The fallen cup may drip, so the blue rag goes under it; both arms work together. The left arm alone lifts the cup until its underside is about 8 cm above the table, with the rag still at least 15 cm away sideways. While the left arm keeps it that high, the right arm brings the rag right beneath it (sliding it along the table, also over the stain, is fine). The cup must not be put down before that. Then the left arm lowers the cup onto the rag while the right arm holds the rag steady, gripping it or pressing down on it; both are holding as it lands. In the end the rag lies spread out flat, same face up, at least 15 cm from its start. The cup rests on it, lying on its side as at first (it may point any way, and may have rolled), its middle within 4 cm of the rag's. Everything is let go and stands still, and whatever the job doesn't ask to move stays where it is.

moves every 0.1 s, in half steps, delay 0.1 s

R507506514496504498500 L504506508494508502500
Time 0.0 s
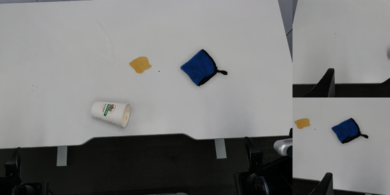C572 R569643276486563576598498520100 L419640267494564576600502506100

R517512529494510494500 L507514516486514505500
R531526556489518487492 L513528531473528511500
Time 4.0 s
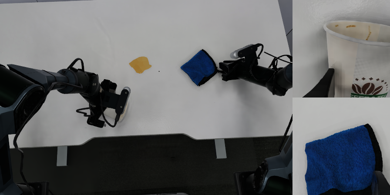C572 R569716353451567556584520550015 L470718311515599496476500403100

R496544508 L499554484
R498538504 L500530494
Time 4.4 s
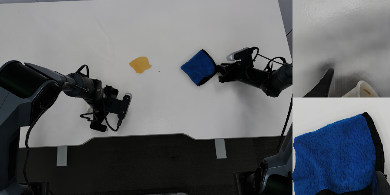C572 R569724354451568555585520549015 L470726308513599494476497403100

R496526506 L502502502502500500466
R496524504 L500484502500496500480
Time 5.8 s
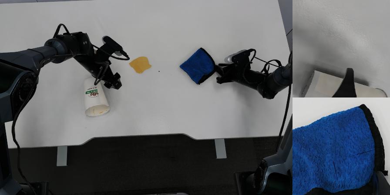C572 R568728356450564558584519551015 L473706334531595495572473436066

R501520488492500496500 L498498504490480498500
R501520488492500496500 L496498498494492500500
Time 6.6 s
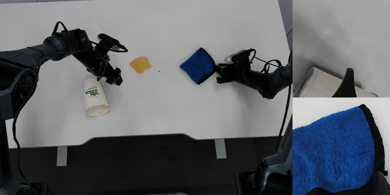C572 R568728356450564558584519551015 L473706335533594494578470446066

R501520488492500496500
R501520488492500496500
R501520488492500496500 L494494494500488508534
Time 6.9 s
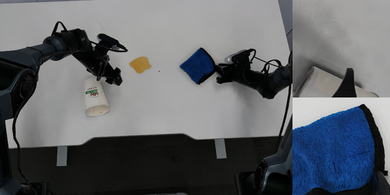C572 R568728356450564558584519551015 L472706335533594494579469446066

R501520488492500496500 L489492487497478518534
R501520488492500496500 L481486479500458532519
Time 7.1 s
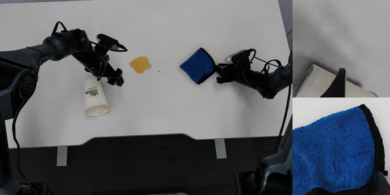C572 R568728356450564558584519551015 L472706335532594494580469448080

R501520488492500496500 L475480473504444542500
R501520488492500496500 L469476471512432543500
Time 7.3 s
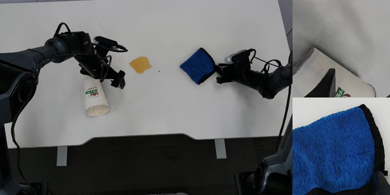C572 R568728356450564558584519551015 L470705331523597494589477461098

R501520488492500496500 L465474474518428543500
R501520488492500496500 L463474476526426537500
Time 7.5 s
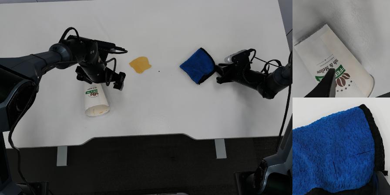C572 R568728356450564558584519551015 L467703328510600499597490480098

R501520488492500496500 L463474476532426534500
R501520488492500496500 L471478483533440526500
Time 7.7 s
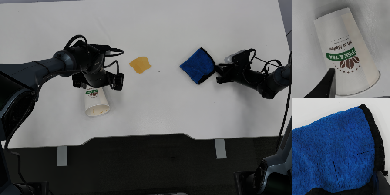C572 R568728356450564558584519551015 L463701325497600506600503501098

R501520488492500496500 L478480489531454517500
R501520488492500496500 L490486498522476509500
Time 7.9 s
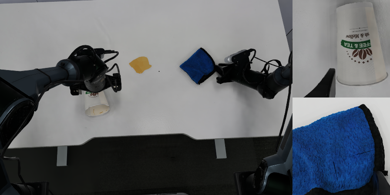C572 R568728356450564558584519551015 L460699323486598512597511519098

R501520488492500496500 L498490502512490503500
R501520488492500496500 L502494504506500498500
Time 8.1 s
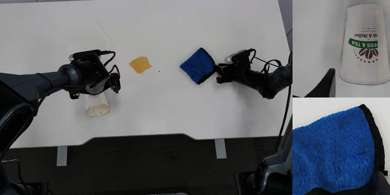C572 R568728356450564558584519551015 L459699322482597516595513527098

R501520488492500496500 L506494504504504498500
R501520488492500496500 L506494504504504498500
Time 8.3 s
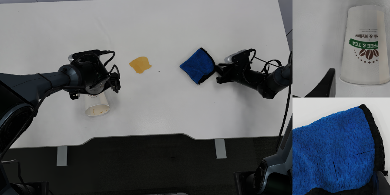C572 R568728356450564558584519551015 L459698322482597516595513529098

R501520488492500496500 L504494504504504498500
R501520488492500496500 L504496502
R501520488492500496500 L504498502
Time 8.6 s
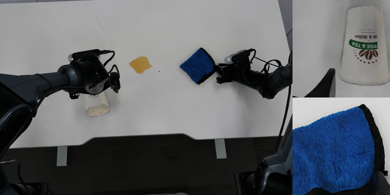C572 R568728356450564558584519551015 L459698323482597517595512528098

R501520488492500496500
R501520488492500496500
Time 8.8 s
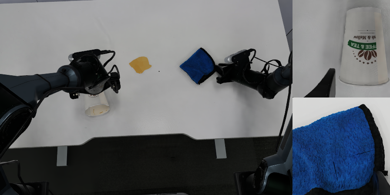C572 R568728356450564558584519551015 L459698323483597518595512528098

R501520488492500496500
R501520488492500496500
R501520488492500496500 L496526498
R501520488492500496500 L490552498
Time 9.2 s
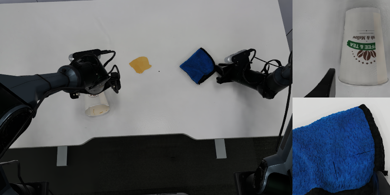C572 R568728356450564558584519551015 L459698323483597519596511527098

R501520488492500496500 L484590499
R501520488492500496500 L476618503
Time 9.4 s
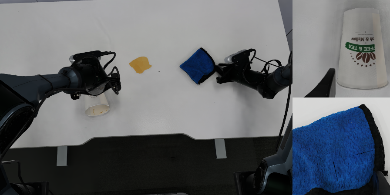C572 R568728356450564558584519551015 L459701323484597520596510527098

R501520488492500496500 L474618507
R501520488492500496500 L475608511
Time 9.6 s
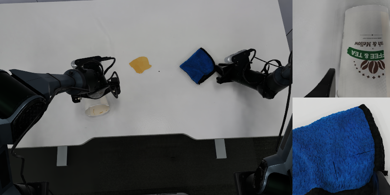C572 R568728356450564558584519551015 L458711323484597519596511527098

R501520488492500496500 L479584511
R501520488492500496500 L485566511
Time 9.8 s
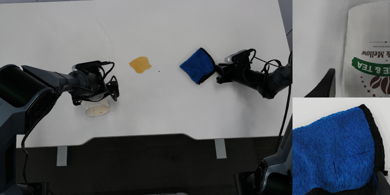C572 R568728356450564558584519551015 L456719324484597519596511526098

R501520488492500496500 L491542512
R501520488492500496500 L494528510
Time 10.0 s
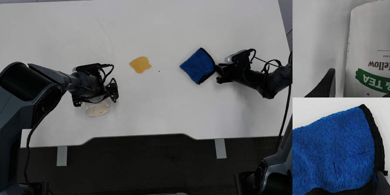C572 R568728356450564558584519551015 L455724324484597519596511526098

R501520488492500496500 L496516508500496500466
R501520488492500496500 L496512504500496502466
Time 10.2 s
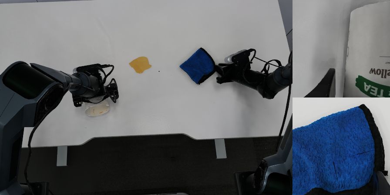C572 R568728356450564558584519551015 L455725325484597519596510526091

R501520488492500496500 L494510504500496502480
R501520488492500496500 L494510502498498502493
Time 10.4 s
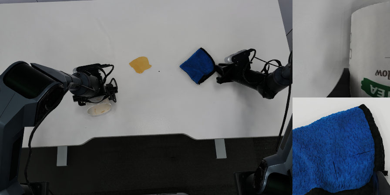C572 R568728356450564558584519551015 L455725325484597519596510527072

R501520488492500496500 L494510502498498502493
R501520488492500496500 L494510500498498502493
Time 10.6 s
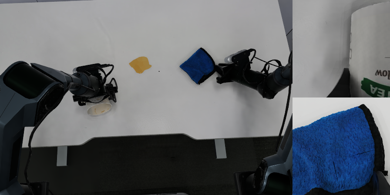C572 R568728356450564558584519551015 L455725325484597520596510527072

R501520488492500496500 L494492500498500500490
R501520488492500496500 L494474500498502500490
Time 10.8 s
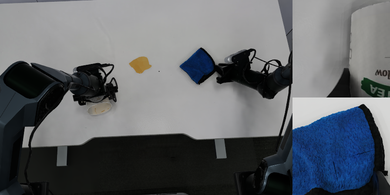C572 R568728356450564558584519551015 L455725326484597520596510527072

R501520488492500496500 L496440498496518490490
R501520488492500496500 L498408498497534482490
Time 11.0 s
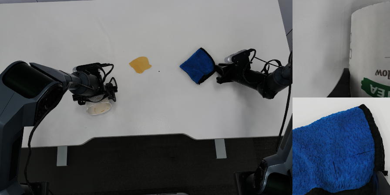C572 R568728356450564558584519551015 L455725326485597519596510526072

R501520488492500496500 L502408498497546474490
R501520488492500496500 L506422498497552470490
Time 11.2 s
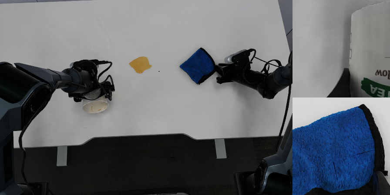C572 R568728356450564558584519551015 L454717325491598518599506516072

R501520488492500496500 L508444498500552468490
R501520488492500496500 L508456496500552468490
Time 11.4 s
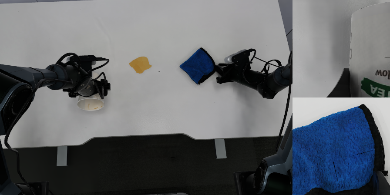C572 R568728356450564558584519551015 L454711325502599517600498502072

R501520488492500496500 L510464498500556466490
R501520488492500496500 L510466500502560464490
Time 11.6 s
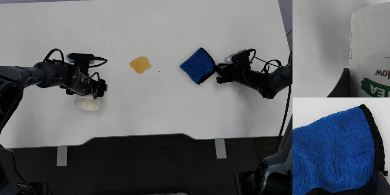C572 R568728356450564558584519551015 L455709325513598515599488488072

R501520488492500496500 L510474496500558466490
R501520488492500496500 L512476495500552468490
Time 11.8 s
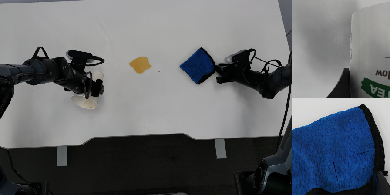C572 R568728356450564558584519551015 L455708326521597513596482477072

R501520488492500496500 L512482501501532478490
R501520488492500496500 L510490496501516488490
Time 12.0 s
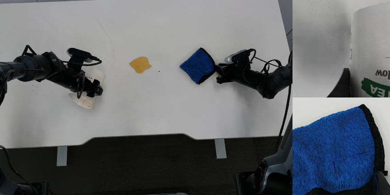C572 R568728356450564558584519551015 L455706326531595508589474463072

R501520488492500496500 L508494496498506494490
R501520488492500496500 L506496496
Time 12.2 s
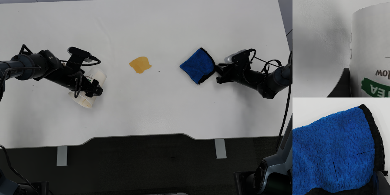C572 R568728356450564558584519551015 L456705326535593507586471457072

R501520488492500496500 L506496496
R501520488492500496500 L504496496
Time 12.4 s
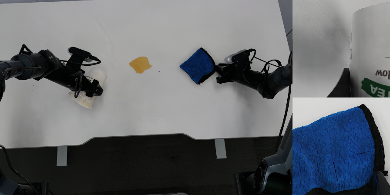C572 R568728356450564558584519551015 L456705326536593506585470457072

R501520488492500496500 L504496498
R501520488492500496500
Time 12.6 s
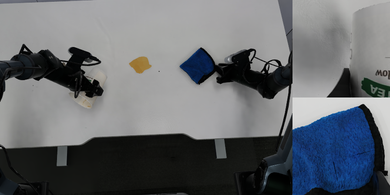C572 R568728356450564558584519551015 L456705325536593506585470457072

R501520488492500496500
R501520488492500496500
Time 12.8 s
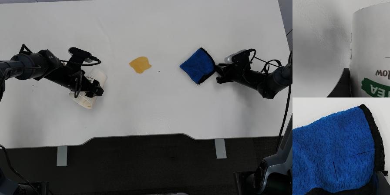C572 R568728356450564558584519551015 L457705325537593505585469457072

R501520488492500496500
R489520485492500496500
R477520483494498496500
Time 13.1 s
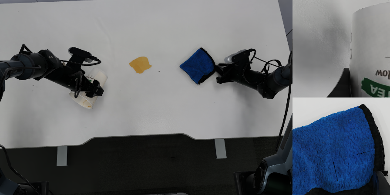C572 R568728356450564558584519551015 L457705325537593505585469457072

R451520478496494496500
R429518471496490498500
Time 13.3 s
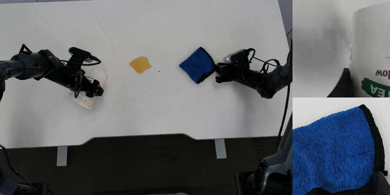C572 R568728357451564559584518550015 L457705325537593505585469457072

R400518461496488500500
R380518452496486502500
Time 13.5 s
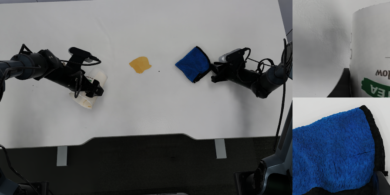C572 R562727358450563559584517552015 L457705325537593505585469457072

R366518446498484502500
R361516443500484502500
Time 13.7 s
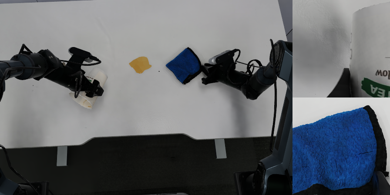C572 R552727356448562558582518555014 L457705325537593505585469457072

R361516441500486500500
R363516441500486500500
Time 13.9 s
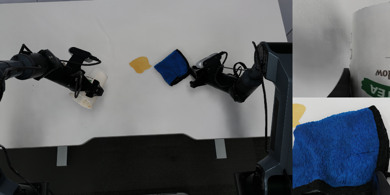C572 R540727353444560558579518558014 L457705325537593505585469457072

R367514442500488500500
R369514442500488500500
